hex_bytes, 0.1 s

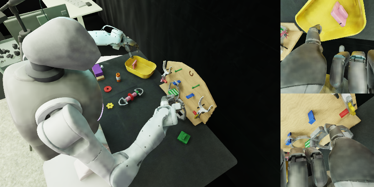R 236 775 564, 87 17 46, 48 -13 -87, 40, tips -52 -72 200, -50 -122 200, -27 -79 96, -7 -82 91, 12 -87 82. L -55 792 1044, 17 98 -9, 42 1 91, 73, tips -60 54 197, -60 140 197, -26 79 97, -7 82 92, 11 86 82. Camera 926, 0 78 63, 100 0 0

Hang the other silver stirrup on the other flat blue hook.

8137EC8558267CE880FFF80080080080080080080080080080080080080080080080080080080080080037B800800800800800800800800800800800800800800800
